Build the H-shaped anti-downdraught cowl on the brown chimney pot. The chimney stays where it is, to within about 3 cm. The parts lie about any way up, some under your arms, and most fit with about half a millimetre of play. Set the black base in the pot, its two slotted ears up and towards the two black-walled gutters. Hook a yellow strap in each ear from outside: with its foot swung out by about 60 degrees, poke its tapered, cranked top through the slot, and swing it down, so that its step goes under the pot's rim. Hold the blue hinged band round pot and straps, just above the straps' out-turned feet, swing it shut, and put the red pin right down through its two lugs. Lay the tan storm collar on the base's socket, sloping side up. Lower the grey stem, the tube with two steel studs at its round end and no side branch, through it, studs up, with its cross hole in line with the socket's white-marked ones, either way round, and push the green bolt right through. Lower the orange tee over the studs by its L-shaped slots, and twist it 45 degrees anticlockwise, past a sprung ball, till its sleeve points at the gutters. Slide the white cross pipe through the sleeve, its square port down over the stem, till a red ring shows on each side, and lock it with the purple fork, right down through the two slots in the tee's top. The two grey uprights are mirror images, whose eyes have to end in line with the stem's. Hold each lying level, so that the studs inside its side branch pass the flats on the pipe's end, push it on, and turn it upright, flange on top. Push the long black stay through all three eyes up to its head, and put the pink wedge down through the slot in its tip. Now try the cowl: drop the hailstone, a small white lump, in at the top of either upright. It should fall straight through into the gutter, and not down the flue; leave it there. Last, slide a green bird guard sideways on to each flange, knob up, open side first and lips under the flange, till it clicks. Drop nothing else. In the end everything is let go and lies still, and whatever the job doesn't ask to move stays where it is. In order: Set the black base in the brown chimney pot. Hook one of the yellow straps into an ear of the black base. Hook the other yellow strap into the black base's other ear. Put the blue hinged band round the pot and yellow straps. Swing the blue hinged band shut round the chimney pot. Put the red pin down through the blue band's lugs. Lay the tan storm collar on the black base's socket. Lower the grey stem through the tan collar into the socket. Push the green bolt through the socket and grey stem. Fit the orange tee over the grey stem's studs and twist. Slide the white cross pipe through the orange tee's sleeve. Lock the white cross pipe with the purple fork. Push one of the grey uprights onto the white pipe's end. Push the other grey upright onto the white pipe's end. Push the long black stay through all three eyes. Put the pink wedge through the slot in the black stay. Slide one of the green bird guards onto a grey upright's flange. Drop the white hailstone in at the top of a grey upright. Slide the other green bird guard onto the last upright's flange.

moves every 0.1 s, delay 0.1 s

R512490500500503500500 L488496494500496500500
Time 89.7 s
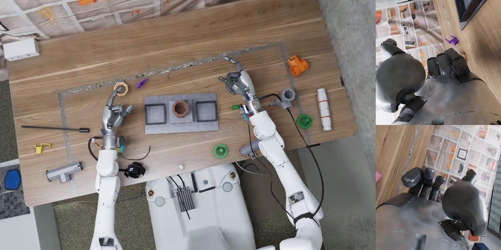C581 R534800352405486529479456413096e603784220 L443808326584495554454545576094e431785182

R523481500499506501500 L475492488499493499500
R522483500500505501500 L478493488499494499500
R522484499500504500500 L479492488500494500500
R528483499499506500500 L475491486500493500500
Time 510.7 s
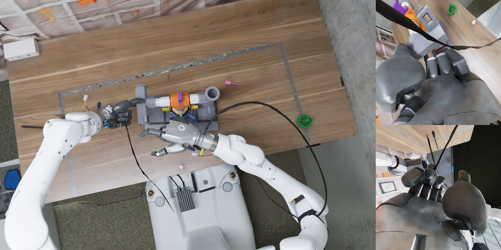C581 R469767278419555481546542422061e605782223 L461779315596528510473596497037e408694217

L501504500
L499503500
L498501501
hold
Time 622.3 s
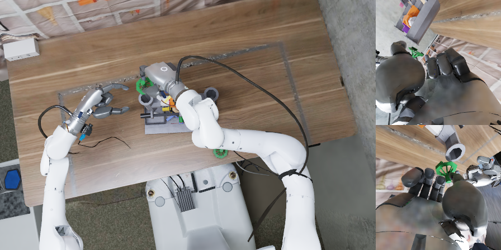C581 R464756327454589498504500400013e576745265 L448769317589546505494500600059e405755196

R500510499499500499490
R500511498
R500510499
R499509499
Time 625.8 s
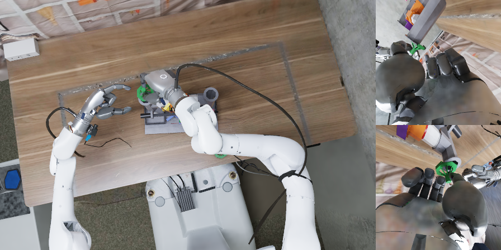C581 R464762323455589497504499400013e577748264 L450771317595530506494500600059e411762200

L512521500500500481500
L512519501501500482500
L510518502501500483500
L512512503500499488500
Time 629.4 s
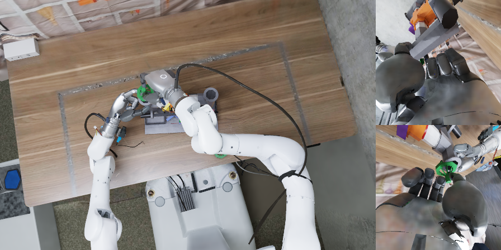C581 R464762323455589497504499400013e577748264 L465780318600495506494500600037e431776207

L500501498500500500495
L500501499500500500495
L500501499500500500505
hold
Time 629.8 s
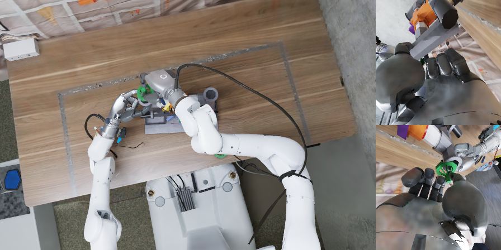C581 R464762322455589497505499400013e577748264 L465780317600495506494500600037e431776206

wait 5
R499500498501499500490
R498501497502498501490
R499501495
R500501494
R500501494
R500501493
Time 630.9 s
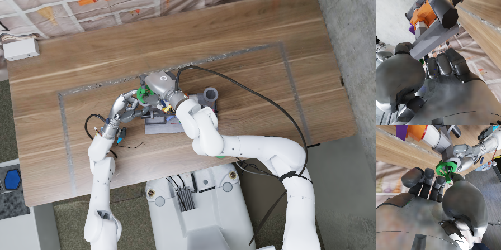C581 R464762321454589498506501400013e578749263 L465780317600495506494500600037e431776206

R500501492
R499501492
R500501493
R500501493
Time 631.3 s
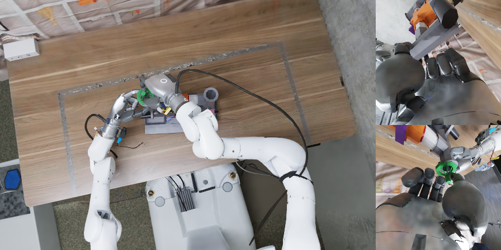C581 R464762319454589498506501400013e578750263 L465780317600495506494500600037e431776206

R500501492
R500501493e497507497
R500501495e497506497
R499501498
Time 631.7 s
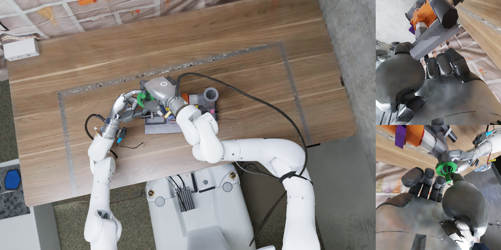C581 R464762317455589498506501400013e578751263 L465780317600495506494500600037e431776206

hold
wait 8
R500501500500500500514
R500501501
R500500502500500500505
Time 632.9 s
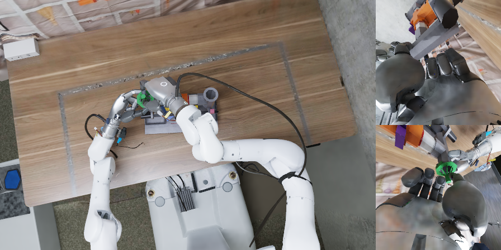C581 R464763317455589498506501400017e578751263 L465780317600495506494500600037e431776206

R500498504
R500497504501500500506 L500499501500501500514
R500496504501500500508
R500496504501501501512e497504498 L500499502
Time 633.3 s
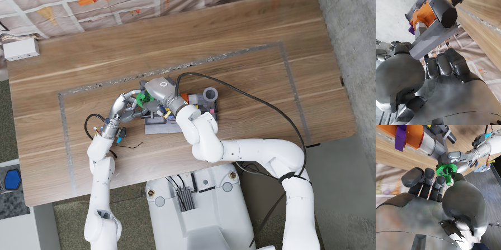C581 R464764317455589497507500400022e578752262 L465781317600495506494501600042e431776207

R500495504502501501509e497505497 L500496503
R500497503501500500505 L500495503501499499507
R501498503 L500494502501499499507
R501496504 L501495500
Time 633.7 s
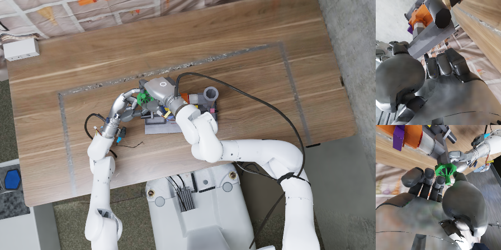C581 R463764317455589497507500400032e577753262 L465781318600495506494501600050e431776207

R501495503 L500496500
R501496503 L500497500
R501496504 L500497500
R501496504 L500496500501500500510
R501496504 L500496500501500500510
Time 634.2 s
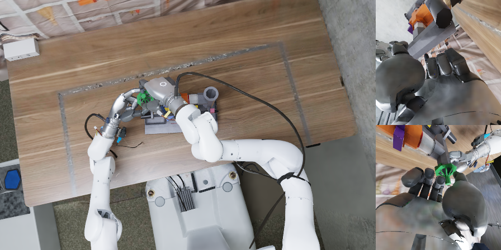C581 R463764317455589497507500400032e577753262 L465781318600495506494501600054e431776207

R501496504 L500496500501500500506
R501496504 L500497501
R501496503 L500496501
R501497502 L501496501
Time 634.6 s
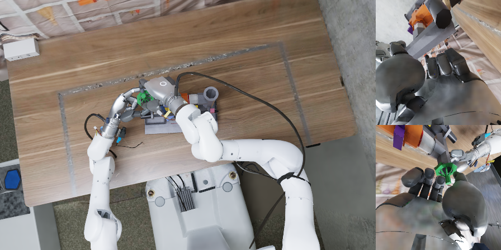C581 R463763317455589497507500400032e577752262 L465781318600495506494501600061e431776207

R501498502 L501495501
L500495501
L500495501
L501495501
L501495500
L501495500
L500496500
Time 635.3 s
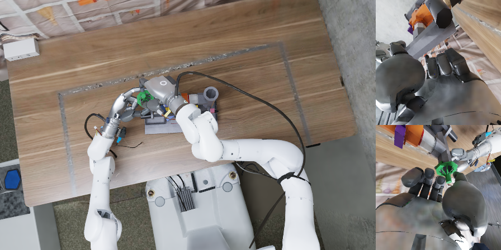C581 R464763317455589498506501400032e577752262 L465781318600495506494501600061e431776207

L500497501
L500497501
L500496501
L501495500
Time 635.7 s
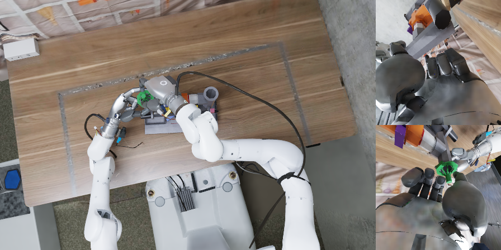C581 R464763318455589498506501400032e577752262 L465782318600496506494502600061e431776207

L500495500
L500496501
L500496501
L500496501
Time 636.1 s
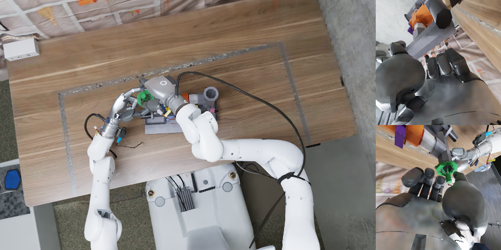C581 R464763318455589498506501400032e577752262 L465781318600495506494501600061e431776207

L500496500
L499497500
L499497500
L499498500
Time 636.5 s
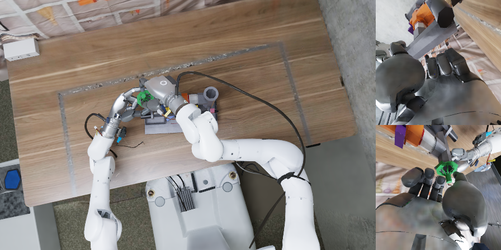C581 R464763318455589498506501400032e577752262 L465781318600495506494501600061e431776207

L499498500
L499498501
L499498501
L500498501
L500497500
L500496500
L500496500
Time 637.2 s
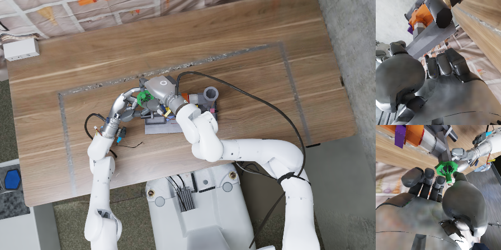C581 R464763318455589498506501400032e577752262 L465781318600495506494501600061e431776207

L499497500
hold
hold
R501489499 L487499500
R502478499 L476500499
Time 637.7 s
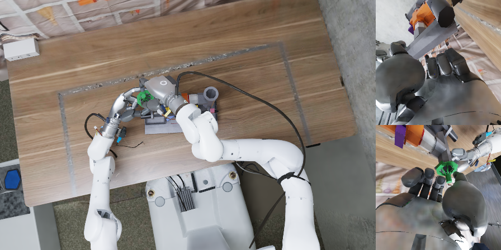C581 R464762318455589498506501400032e577752262 L465781317600495506494501600061e431775207

R507468500501500502500 L467498497
R512464501 L464495495
R512472502500500502500 L470495495
R520482504501500504500 L481493486501500503500
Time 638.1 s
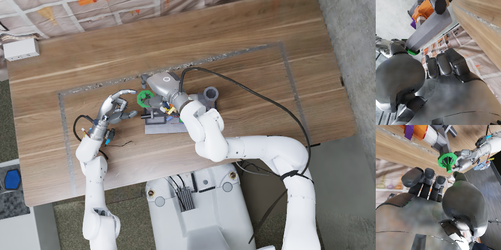C581 R467751318454589498506501400032e580748264 L453780315600495506494501600061e429773208

R531493503501500506500 L490492475501502506500
R537499505501500507500e533529481 L492492470501503508500
R537500504501500507500e532529478 L503492468501503509500
R537499505501500508500 L511492465501503510500
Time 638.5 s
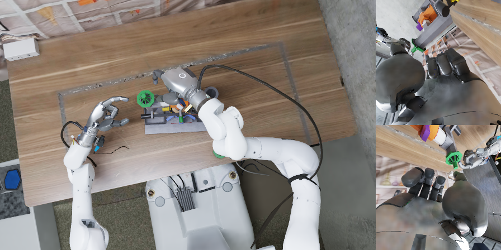C581 R478747320447585500507504400032e589752260 L448777307600504504496499600061e419772198

R537499505501500508500 L515494463501504510500
R539499506500500507500 L519497465501504510500
R539499506500500507500 L522499467501504510500
R539498507501501507500 L523501468501504509500
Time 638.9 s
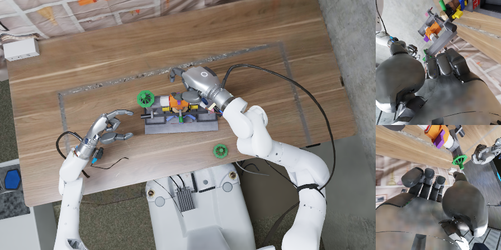C581 R492746321439579501507507400032e601761251 L453776294598519501500498600061e409766183

R539500506501501508500 L526505473501504508500
R539501506501501508500 L530510478501503508500
R539503507501501507500 L531511481501503508500
R540507506501501508500 L530512483500503507500
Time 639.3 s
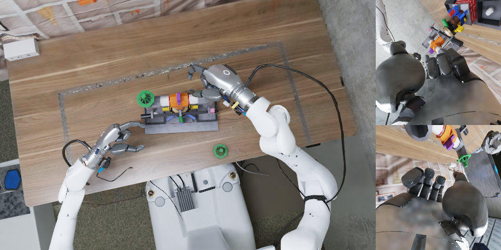C581 R506745323431572502507510401032e609768239 L463779284595531497504497600062e405761175

R540511505501500510500 L531512486500502506500
R539514505501500510500 L531513487501502506500
R537519505500501511500 L532513486501503506500
R536522503501501512500e507515464 L531514487500502506500
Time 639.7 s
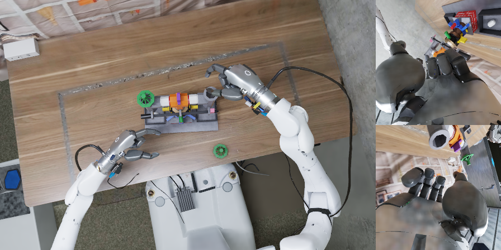C581 R520747325422562504507515401032e614774227 L475785278591541495508496600062e404760171

R534525502500500511500e505514467 L531514487500502506500
R533528502500500511530 L532515488501503506500
R531527502501500512530 L533516490501503506500
R529528501501501512516 L533516492500502506500e502503502
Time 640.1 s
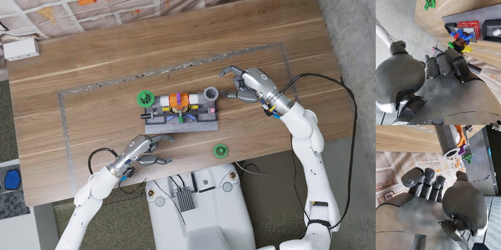C581 R532754325413549505505519402053e615779215 L487792274586550492511496599062e404761170

R524524502500501509500 L533516495500502506500e503505505
R519519501500500508500 L533517497501503507500
R516515501500500507500 L533517499501502506500
R509510501499500504500 L532517502500502506485
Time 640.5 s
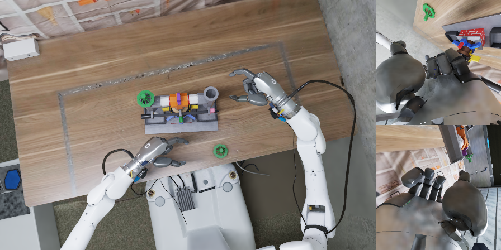C581 R540762326408538506503521402061e613783210 L499800272580559491514497599062e406764171

R503505500 L532518504500502506485
L531518505501503506493
L532519505501503506493
L531520507500502507492
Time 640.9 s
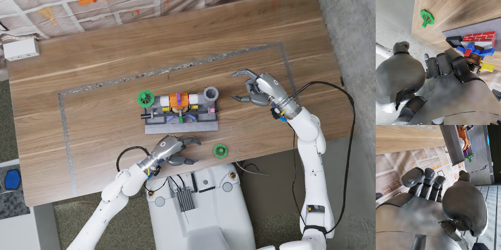C581 R542764326407536506502521402061e612783210 L511808274574567489517497599046e411770176

L530520507500502506500
L529518506500502506500
L526518505500502505500
L522514504500502504500
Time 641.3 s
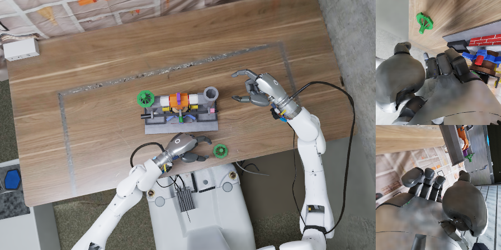C581 R542764326407536505502520402061e612783210 L522816276567573488519498598040e417775181

L517512504500502504500
L512508503500501503500
L510507502500501502500
L509507501
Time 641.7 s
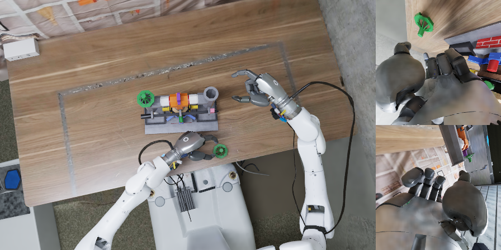C581 R542764326407536505502520402061e612783210 L528821278563577487521499598040e421778185

L508506502500501502500
L507505502
L507503502500500502500
L507504501
